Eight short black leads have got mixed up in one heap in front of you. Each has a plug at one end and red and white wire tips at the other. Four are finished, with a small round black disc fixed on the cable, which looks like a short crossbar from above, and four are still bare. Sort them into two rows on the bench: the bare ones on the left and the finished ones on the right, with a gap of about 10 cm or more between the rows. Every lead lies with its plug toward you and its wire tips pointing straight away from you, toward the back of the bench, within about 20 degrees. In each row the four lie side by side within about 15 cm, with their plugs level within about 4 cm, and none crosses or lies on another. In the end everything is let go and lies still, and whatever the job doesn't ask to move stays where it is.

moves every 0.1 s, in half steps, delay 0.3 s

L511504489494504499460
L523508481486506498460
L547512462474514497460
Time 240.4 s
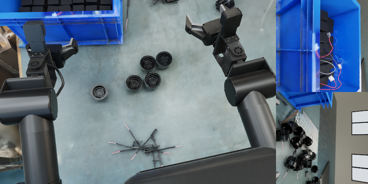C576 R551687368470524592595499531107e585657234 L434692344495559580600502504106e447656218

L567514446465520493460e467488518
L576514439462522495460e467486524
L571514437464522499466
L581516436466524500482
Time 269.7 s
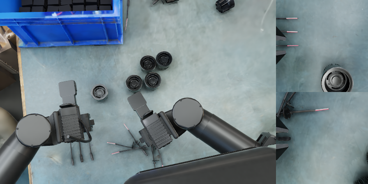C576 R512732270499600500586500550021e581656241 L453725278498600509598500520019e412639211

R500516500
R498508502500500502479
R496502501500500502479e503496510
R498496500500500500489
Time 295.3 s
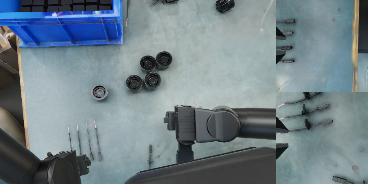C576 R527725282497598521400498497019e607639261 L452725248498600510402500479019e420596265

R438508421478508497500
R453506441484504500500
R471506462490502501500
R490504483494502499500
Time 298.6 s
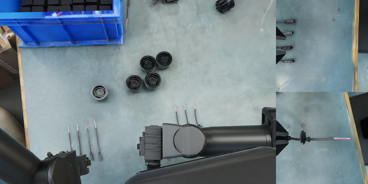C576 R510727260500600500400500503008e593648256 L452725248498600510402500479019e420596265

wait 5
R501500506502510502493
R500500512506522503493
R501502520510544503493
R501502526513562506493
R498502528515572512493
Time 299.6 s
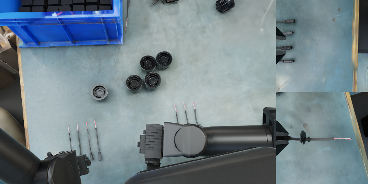C576 R511727262500600502400500509008e593649255 L452725248498600510402500479019e420596265

R499502526514574514493
R499502524512576516493
R499504524512576518493
R501504524509576521493
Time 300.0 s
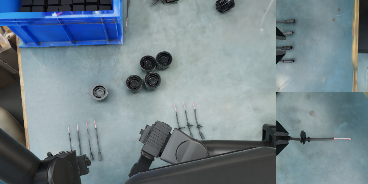C576 R512727270498599514415491552008e593653246 L452725248498600510402500479019e420596265

R501504522509576523493
R503502523507574523493
R504504519505574525493
R508504517503576527493
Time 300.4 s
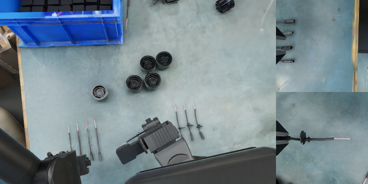C576 R512727278495596526458474587008e586657232 L452725248498600510402500479019e420596265

R508504513500576528493
R509502509498576528493
R511502506496576530493e469496478
R516498504492574529493
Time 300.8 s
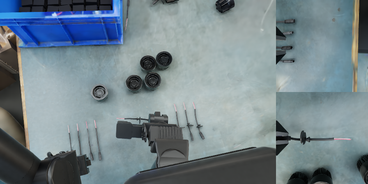C576 R513727284494594534514467593008e576658220 L452725248498600510402500479019e420596265

R522494505490578527493
R529494492483586526493
R537494477475596525493
R554492442456602516493e525500497
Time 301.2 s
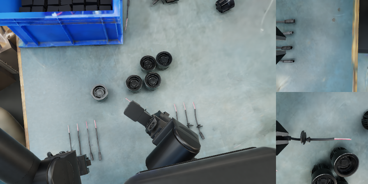C576 R515728285493593535561477575008e570658214 L452725248498600510402500479019e420596265

R570490412438608510493e527500495
R581494390426594498493e530500504
R589498374416582491493e527502508
R582508394427564490493e534502517
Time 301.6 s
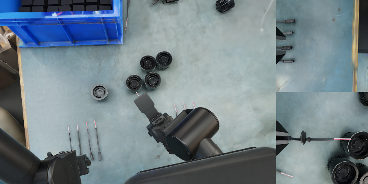C576 R517730280494596527585491551008e572658215 L452725248498600510402500479019e420596265

R571520418441548492493e541502524
R557522447459532493493e545502528
R537524477479516493493e539500527
R515516496495502495514
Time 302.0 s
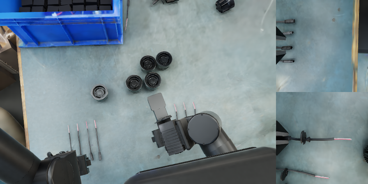C576 R523732269499600504595500530008e575658216 L452725248498600510402500479019e420596265

R500504498500498500513
R500500498500500500510
hold
hold
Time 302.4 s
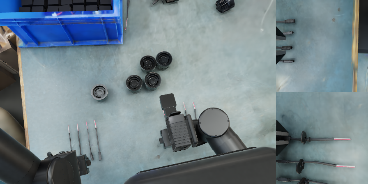C576 R529736264501600491598500520013e581658219 L452725248498600510402500479019e420596265

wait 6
R500490500
R500480500
R502456502
R504436502e620478582
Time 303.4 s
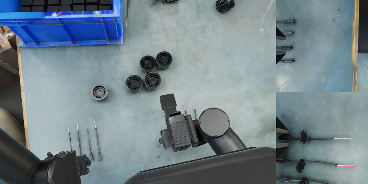C576 R529735264502600490598500520019e582658220 L452725248498600510402500479019e420596265

R529440508e667458614
R576452508501494492500e655448599
R569474511503494494500
R539488511
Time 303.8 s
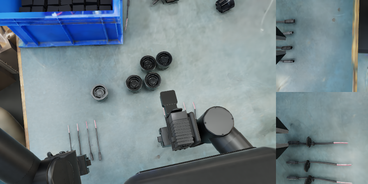C576 R527725264498599489599503517019e589656223 L452725248498600510402500479019e420596265

R517496506
R508498503e514490516
Re510492515
R503498504
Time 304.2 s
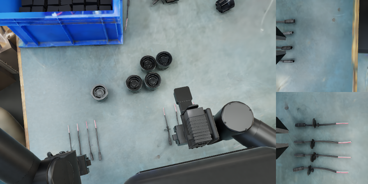C576 R538720266501599490598501519019e608650234 L452725248498600510402500479019e420596265

hold
hold
hold
hold
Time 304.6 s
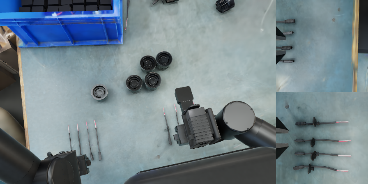C576 R538720266501599490598501519019e609649236 L452725248498600510402500479019e420596265

hold
hold
hold
hold
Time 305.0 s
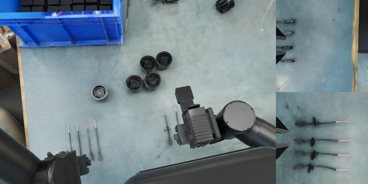C576 R539720266501599490598501519019e609649236 L452725248498600510402500479019e420596265

hold
hold
hold
hold
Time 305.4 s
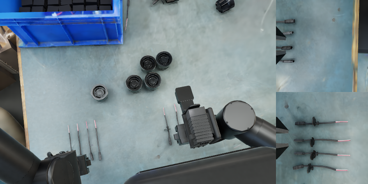C576 R539720266501600490598501519019e609649236 L452725248498600510402500479019e420596265

done
